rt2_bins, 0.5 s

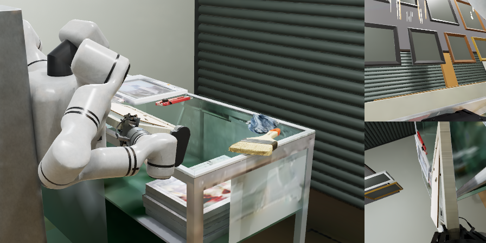R 132 -72 88, 30 95 -10, -33 1 -94, 22. L 180 132 76, 84 -41 36, -37 -91 -17, 0. Camera -479 -1073 494, 60 73 -32, 77 -63 0

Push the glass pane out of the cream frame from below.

0 128 128 128 128 128 128 255 129 127 129 128 128 128 255
